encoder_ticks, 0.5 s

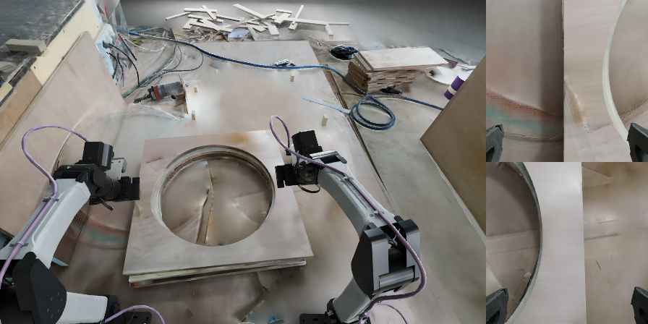R joints 15 96 83 -49 3 6, 402 -211 195, 47 7 -88, 14 -99 0, 89. L joints 3 81 70 -55 -1 -5, 329 328 193, 40 3 -92, 13 -99 2, 88. Camera -106 -36 886, 64 -1 -77, 1 -100 2
2220,3135,2988,1496,2083,2121,89,2077,2974,2848,1418,2036,1989,88

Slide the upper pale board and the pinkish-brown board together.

2220,3132,2988,1495,2084,2121,90,2077,2974,2853,1418,2036,1987,90
